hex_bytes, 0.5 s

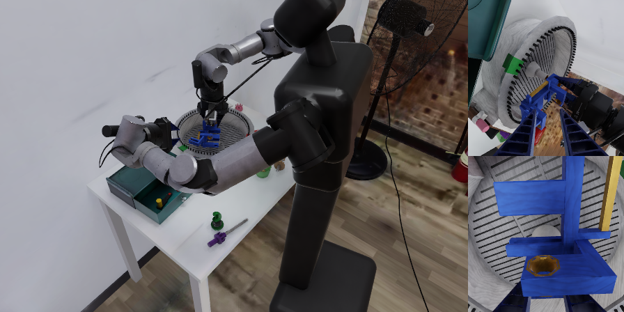R -79 917 1130, 1 100 0, -100 1 6, 33. L -201 838 979, 33 57 75, -7 -78 62, 31. Camera 1044, 0 70 72, 100 -1 0

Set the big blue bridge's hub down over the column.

7F680384D800800800FFF800800800800800800B5C
